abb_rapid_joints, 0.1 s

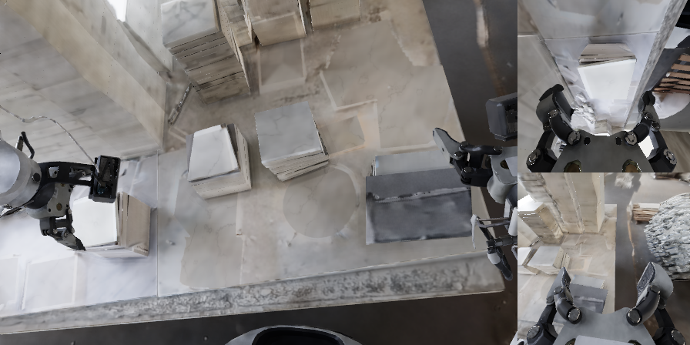R joints -87 -75 121 -128 -48 -25 60, 452 -343 241, 93 26 -27, 27 -96 -1, 120. L joints 129 37 -122 -116 5 -30 -54, 344 279 144, 0 0 -100, -99 -15 0, 119. Camera 193 -213 732, 34 28 -90, 9 -96 -26
T_ROB_R: MoveAbsJ [-87.5,-75.1,121.4,-128.3,-47.9,-25.4,60.3], vmax, fine, tool0;
T_ROB_R: g_MoveTo 120.2;
T_ROB_L: MoveAbsJ [129.2,36.9,-121.9,-116.4,5.3,-30.2,-54.0], vmax, fine, tool0;
T_ROB_L: g_MoveTo 119.1;

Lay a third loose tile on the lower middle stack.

T_ROB_L: MoveAbsJ [128.3,35.3,-121.1,-117.4,6.4,-30.9,-54.3], vmax, fine, tool0;
T_ROB_L: g_MoveTo 120.2;
